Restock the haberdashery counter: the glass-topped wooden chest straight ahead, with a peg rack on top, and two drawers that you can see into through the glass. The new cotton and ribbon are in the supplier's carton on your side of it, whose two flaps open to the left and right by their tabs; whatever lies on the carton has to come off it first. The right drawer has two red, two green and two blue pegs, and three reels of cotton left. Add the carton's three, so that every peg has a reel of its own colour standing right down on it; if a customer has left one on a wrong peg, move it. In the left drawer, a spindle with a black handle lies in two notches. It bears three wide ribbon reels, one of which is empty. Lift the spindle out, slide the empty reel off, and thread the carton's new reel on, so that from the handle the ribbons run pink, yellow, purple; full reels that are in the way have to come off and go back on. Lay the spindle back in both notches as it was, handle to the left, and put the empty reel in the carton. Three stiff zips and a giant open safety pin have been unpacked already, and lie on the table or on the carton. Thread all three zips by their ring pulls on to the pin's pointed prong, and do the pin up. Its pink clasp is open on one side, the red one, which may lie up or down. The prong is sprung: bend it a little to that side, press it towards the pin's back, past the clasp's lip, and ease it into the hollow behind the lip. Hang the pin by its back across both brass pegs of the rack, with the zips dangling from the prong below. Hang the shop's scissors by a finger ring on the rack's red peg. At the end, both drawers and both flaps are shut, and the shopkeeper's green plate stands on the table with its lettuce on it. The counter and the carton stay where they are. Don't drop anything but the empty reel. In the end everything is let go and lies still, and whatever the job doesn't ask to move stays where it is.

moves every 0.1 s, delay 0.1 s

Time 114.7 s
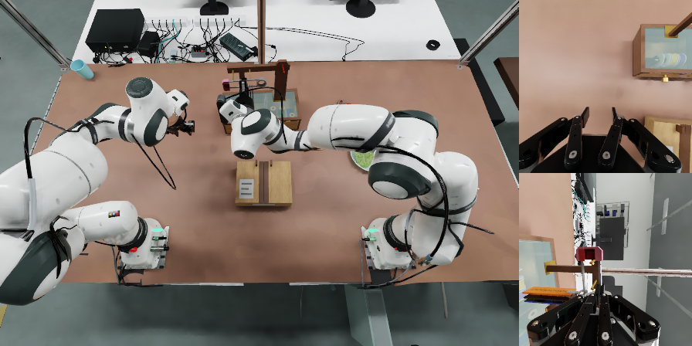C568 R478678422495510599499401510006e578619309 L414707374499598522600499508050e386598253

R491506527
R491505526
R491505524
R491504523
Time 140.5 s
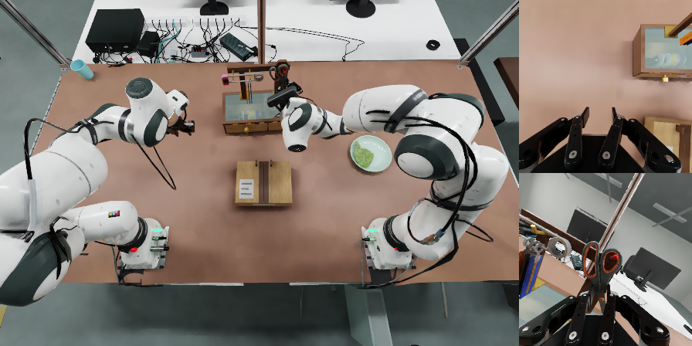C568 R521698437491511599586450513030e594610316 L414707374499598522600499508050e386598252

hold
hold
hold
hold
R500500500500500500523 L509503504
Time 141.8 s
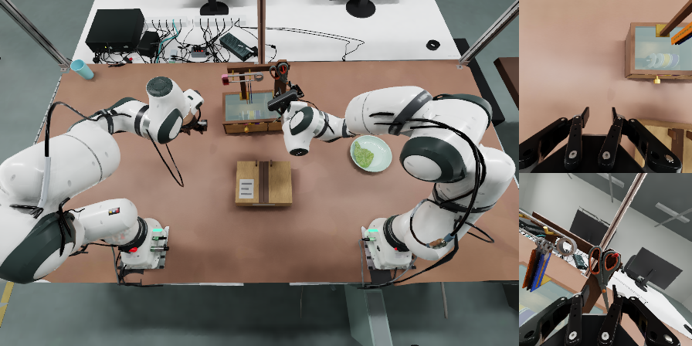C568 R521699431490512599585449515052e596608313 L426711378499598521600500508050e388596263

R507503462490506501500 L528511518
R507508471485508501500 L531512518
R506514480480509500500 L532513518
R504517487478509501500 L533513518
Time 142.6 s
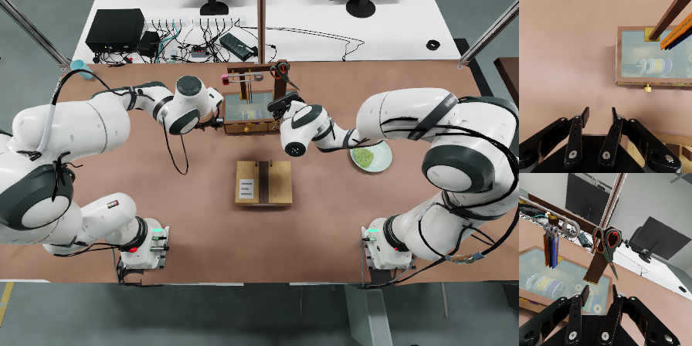C568 R525705416502545589589459519052e601603307 L439716387494597524600504508050e382595286

R495522495476508504500 L540515512496500494500
R495523495476508505500 L540516510496500495500
R494525496476508505500 L539518508496501497500
R494526496475508506500 L539517508497501499500
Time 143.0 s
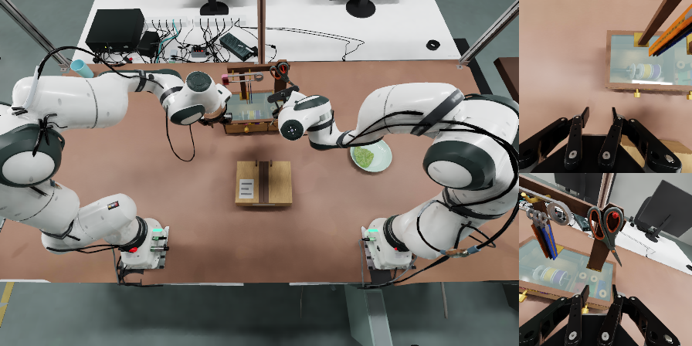C568 R526709414507565575593468519052e603603308 L448718392498597523600500509050e373598305

R492528496475508507500 L538516508
R491530497475508507500 L538516509
R490531497476507508500 L538516510
R489531496476507508500 L537517510
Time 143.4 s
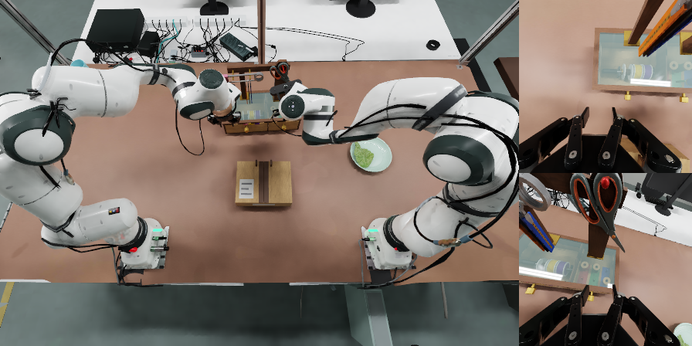C568 R527715411508584554596480517052e604604312 L458722396498598522600500509050e373604318

R489531496476507509500 L538517510
R489530495475508510500 L538518511
R490537493477508509500 L538518511
R491543490478507509500 L538518511
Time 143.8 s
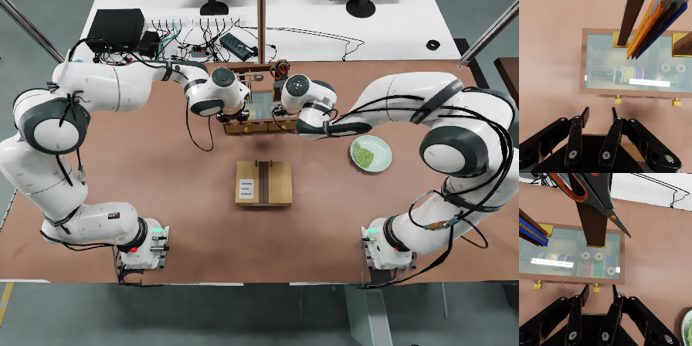C568 R527720409503593537599492513052e605606316 L465724399499598521600499509050e376609325

R490552491484504506500 L535522509
R489556494489502503500 L532524507
R487547497493501502500 L525522504
R487540499495501502500 L520528501
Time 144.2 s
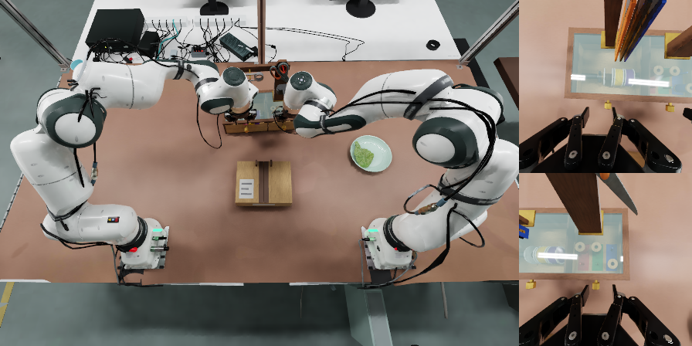C568 R527732407500597525600498510052e604609322 L472728403499598521600499509050e380615331

R489531501496501501500 L515530500
R491526503 L513531499
R492521503 L513527497
R492518504 L514524497
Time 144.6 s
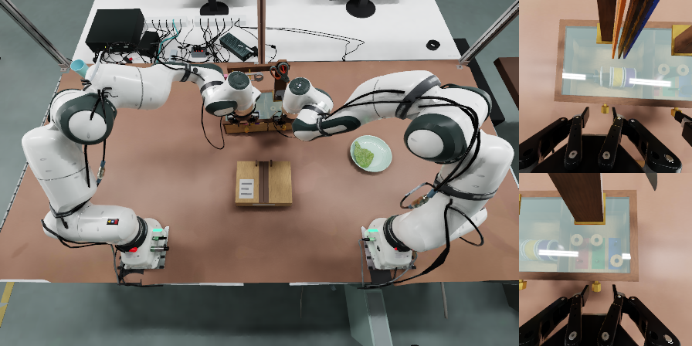C568 R526739406499598522600499510052e603613326 L474735404498598520600500510050e383619334

R492516504 L513521497
R493515504 L513519497502502499500
R493514503 L512518496502502499500
R493514503 L512517496
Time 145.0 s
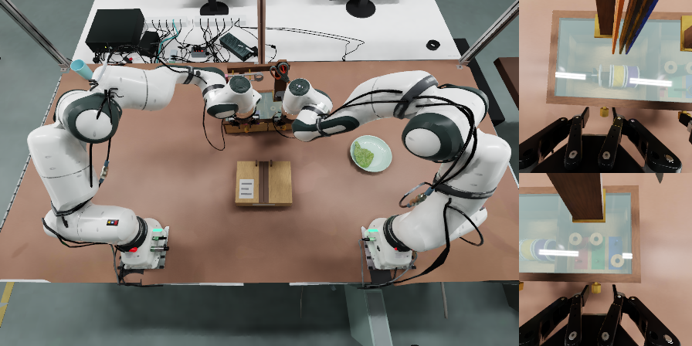C568 R526741406499598521600499510052e602613327 L474739404497598520600501510050e384622336

R493514503 L512514495
R493513503 L512514495
R493512503 L513515495
R493512503 L512513495
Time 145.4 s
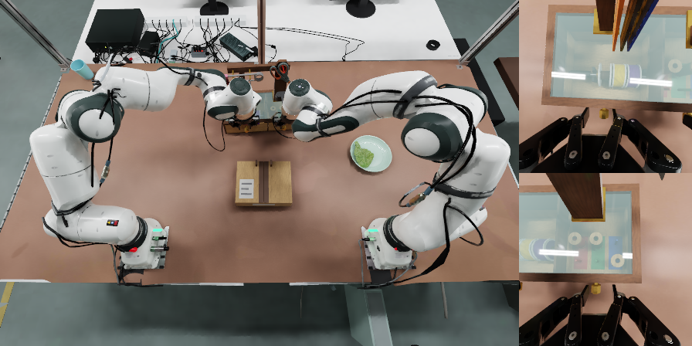C568 R526741406498598521600500510052e602614327 L474742404498598520600501510050e384623337

R493512503 L512511495
R493511503 L512509495
R494508503 L512508496
R497504502 L512507496
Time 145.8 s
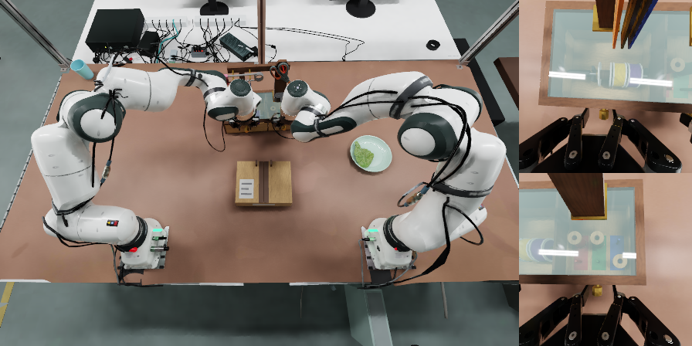C568 R525744406499598521600499509052e601615328 L474743404498598520600500510050e385623337

L511507495
R502497500 L507505497
R503496499 L503502499
R503497498
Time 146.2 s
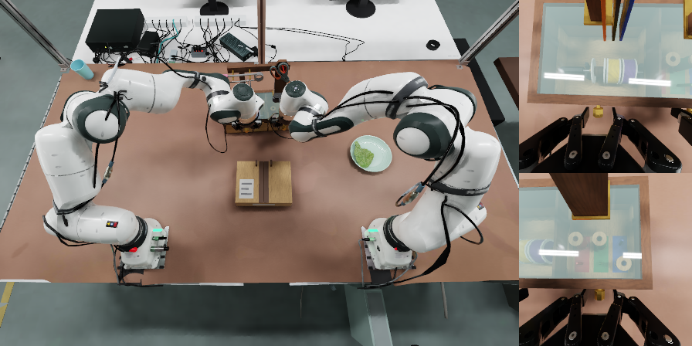C568 R523745407498598521600500509052e600617329 L478745403498598521600500508050e386624338

R503497497 L498499502
R503497497 L498499501
R503497498
R502497498
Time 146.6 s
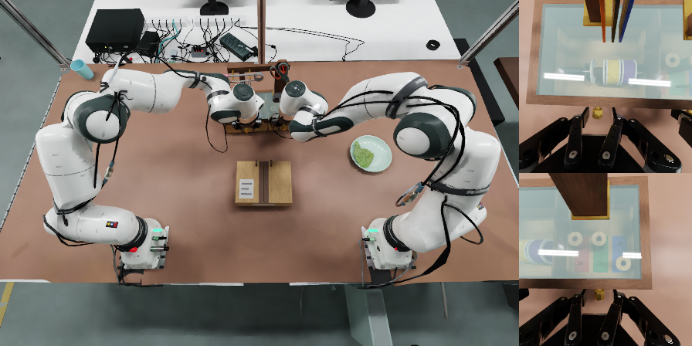C568 R524745407499598520600499509052e600617329 L477745403498598521600500508050e387624338

R502497498
R502498498
R501499497
R501500497
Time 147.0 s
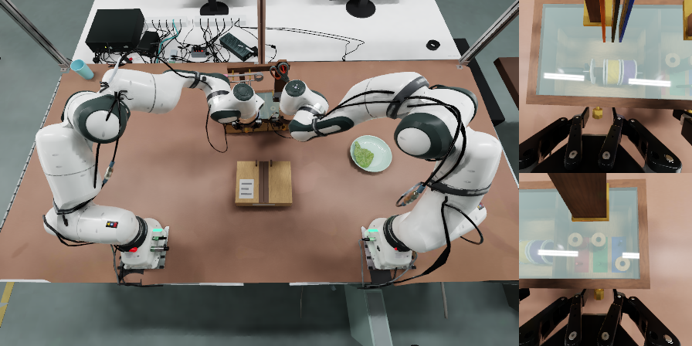C568 R524744407499598521600499509052e600616329 L477745403498598521600500508050e387624338

R501501497
R501501497
hold
hold
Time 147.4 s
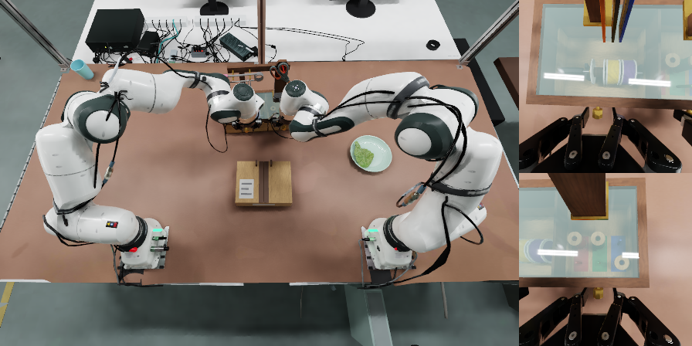C568 R524744407500598520600499509052e600616329 L477745403498598521600500508050e387624338

hold
hold
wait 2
R498500500500500501460 L499500499500500500460
R498500499500500501460 L498500499500500500460
